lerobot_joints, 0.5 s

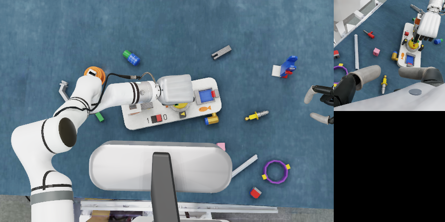R joints 30 -51 -5 -66 -117 84 64, 338 -304 289, -21 78 -59, 88 42 23, 25, tips -1 94 124, -16 117 151, -14 79 81, -30 80 71, -46 83 61. L joints -78 -95 12 -50 116 50 -23, 390 12 73, -24 -7 -97, 21 -98 2, 12, tips -2 94 117, 21 109 144, 18 80 82, 34 81 71, 54 79 71. Camera 199 41 1120, 15 0 -99, 1 -100 0
{"right_j1.pos": 30.2, "right_j2.pos": -50.7, "right_j3.pos": -4.9, "right_j4.pos": -65.8, "right_j5.pos": -117.3, "right_j6.pos": 84.2, "right_j7.pos": 63.9, "right_grip.pos": 26, "right_thumb_x.pos": -1.2, "right_thumb_y.pos": 94.2, "right_thumb_z.pos": 124.3, "right_index_x.pos": -16.2, "right_index_y.pos": 116.5, "right_index_z.pos": 150.5, "right_middle_x.pos": -13.9, "right_middle_y.pos": 79.2, "right_middle_z.pos": 80.8, "right_ring_x.pos": -30.3, "right_ring_y.pos": 79.7, "right_ring_z.pos": 70.6, "right_little_x.pos": -45.9, "right_little_y.pos": 83.1, "right_little_z.pos": 61.1, "left_j1.pos": -77.7, "left_j2.pos": -95.0, "left_j3.pos": 12.4, "left_j4.pos": -50.5, "left_j5.pos": 115.6, "left_j6.pos": 50.2, "left_j7.pos": -23.1, "left_grip.pos": 12, "left_thumb_x.pos": -1.7, "left_thumb_y.pos": 94.3, "left_thumb_z.pos": 117.1, "left_index_x.pos": 20.5, "left_index_y.pos": 109.1, "left_index_z.pos": 143.8, "left_middle_x.pos": 18.0, "left_middle_y.pos": 79.6, "left_middle_z.pos": 81.5, "left_ring_x.pos": 33.5, "left_ring_y.pos": 80.8, "left_ring_z.pos": 70.6, "left_little_x.pos": 54.3, "left_little_y.pos": 79.0, "left_little_z.pos": 70.8}

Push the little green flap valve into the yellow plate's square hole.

{"right_j1.pos": 30.2, "right_j2.pos": -50.7, "right_j3.pos": -4.9, "right_j4.pos": -65.8, "right_j5.pos": -117.3, "right_j6.pos": 84.2, "right_j7.pos": 63.9, "right_grip.pos": 31, "right_thumb_x.pos": -1.1, "right_thumb_y.pos": 94.4, "right_thumb_z.pos": 123.9, "right_index_x.pos": -16.2, "right_index_y.pos": 116.1, "right_index_z.pos": 150.4, "right_middle_x.pos": -13.9, "right_middle_y.pos": 79.2, "right_middle_z.pos": 80.8, "right_ring_x.pos": -30.3, "right_ring_y.pos": 79.7, "right_ring_z.pos": 70.6, "right_little_x.pos": -45.9, "right_little_y.pos": 83.1, "right_little_z.pos": 61.1, "left_j1.pos": -77.4, "left_j2.pos": -95.0, "left_j3.pos": 12.3, "left_j4.pos": -51.2, "left_j5.pos": 115.8, "left_j6.pos": 49.3, "left_j7.pos": -22.4, "left_grip.pos": 32, "left_thumb_x.pos": -0.5, "left_thumb_y.pos": 91.8, "left_thumb_z.pos": 122.0, "left_index_x.pos": 20.5, "left_index_y.pos": 114.6, "left_index_z.pos": 146.0, "left_middle_x.pos": 18.0, "left_middle_y.pos": 79.6, "left_middle_z.pos": 81.5, "left_ring_x.pos": 33.5, "left_ring_y.pos": 80.8, "left_ring_z.pos": 70.6, "left_little_x.pos": 54.3, "left_little_y.pos": 79.0, "left_little_z.pos": 70.8}
